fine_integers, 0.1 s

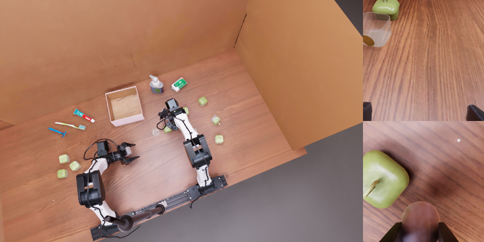R 399 -226 66, 14 7 -99, 62 -78 4, 24. L 332 40 51, -1 -91 -41, -100 1 1, 69. Camera 3 -113 1429, 28 -11 -95, -37 -93 0
39943,-22576,6593,-29403,-10280,-2494,2426,33232,4043,5116,15113,-15162,9627,6890

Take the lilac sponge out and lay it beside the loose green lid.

39594,-22629,7082,-29210,-10310,-2711,2230,33219,4036,5123,15094,-15149,9631,6968
